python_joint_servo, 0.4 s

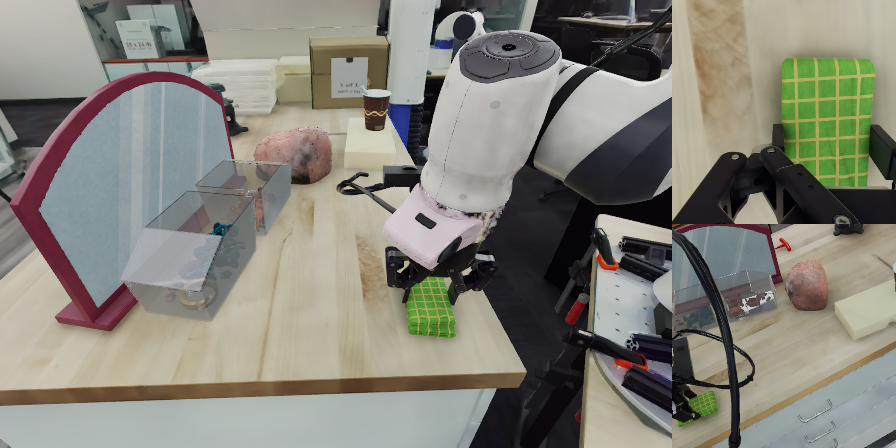R joints 0 13 37 -143 -38 148 -50, 362 266 23, 11 -18 -98, -86 -51 -1, 64. Camera 271 629 393, 48 -67 -56, -82 -57 -1
arm.servo_j([0.007, 0.222, 0.652, -2.501, -0.668, 2.581, -0.868])
arm.gripper.move(0.064)

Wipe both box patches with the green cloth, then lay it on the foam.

arm.servo_j([-0.023, 0.120, 0.714, -2.520, -0.510, 2.541, -0.991])
arm.gripper.move(0.024)
